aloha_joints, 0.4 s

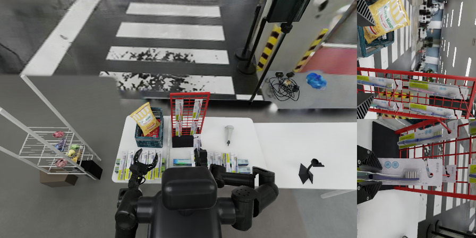R joints -46 -50 94 -121 -69 -8 -70, 442 -117 194, 85 4 -52, 5 -100 0, 21. L joints 37 11 8 -125 16 -4 -19, 406 219 289, 95 -31 -2, -31 -95 7, 106. Camera -89 33 1429, 54 0 -84, 1 -100 1
[0.640, 0.184, 0.139, -2.178, 0.276, -0.078, -0.325, 1.00, -0.804, -0.881, 1.638, -2.117, -1.204, -0.139, -1.221, 0.20]

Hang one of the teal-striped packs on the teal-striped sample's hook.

[0.640, 0.184, 0.139, -2.178, 0.276, -0.078, -0.325, 1.00, -0.813, -0.851, 1.626, -2.056, -1.225, -0.137, -1.185, 0.14]
